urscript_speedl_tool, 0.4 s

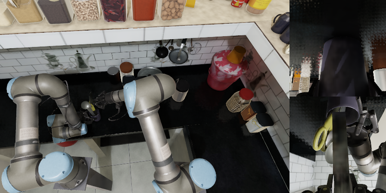R -325 948 566, -89 45 0, 1 3 -100, 27. L -365 1128 560, 78 48 40, -46 0 89, 73. Camera 1199, 2 84 55, 100 -3 0

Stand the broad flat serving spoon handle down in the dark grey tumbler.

speedl(in_tool([0.009, -0.001, 0.003, -0.03, 0.00, -0.02]), a=5) # right
rq_move(255) # right
speedl(in_tool([0.000, 0.000, 0.000, 0.00, 0.00, 0.00]), a=5) # left
rq_move(157) # left
